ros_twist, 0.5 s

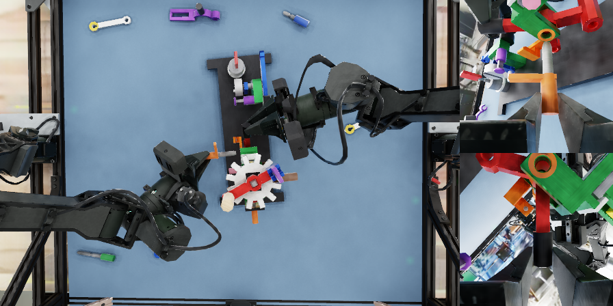R 43 -21 126, -28 94 -19, -68 -5 73, 16. L -20 76 81, 59 -63 -50, -68 -6 -73, 14. Camera 4 2 697, -2 3 -100, 0 -100 -3

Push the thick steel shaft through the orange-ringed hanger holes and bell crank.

right_twist: {linear: {x: 0.000, y: 0.000, z: 0.000}, angular: {x: 0.00, y: 0.00, z: 0.00}}
right_gripper: {position: 0.000}
left_twist: {linear: {x: 0.003, y: -0.019, z: 0.001}, angular: {x: 0.00, y: 0.00, z: 0.00}}
left_gripper: {position: 0.000}
